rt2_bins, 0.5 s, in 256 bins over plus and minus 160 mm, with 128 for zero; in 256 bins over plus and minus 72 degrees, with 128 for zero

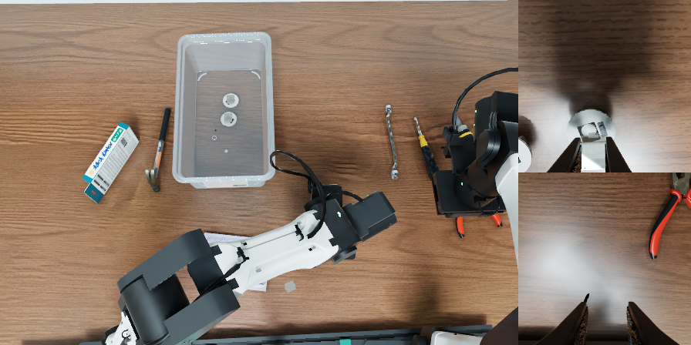R 245 -290 142, -2 1 -100, 4 -100 -1, 25. L 212 -80 39, 20 -1 -98, -3 -100 0, 15. Camera 24 4 926, 34 3 -94, 0 -100 -3

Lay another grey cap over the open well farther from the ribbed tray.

0 128 128 128 128 128 128 191 128 128 128 128 128 128 226
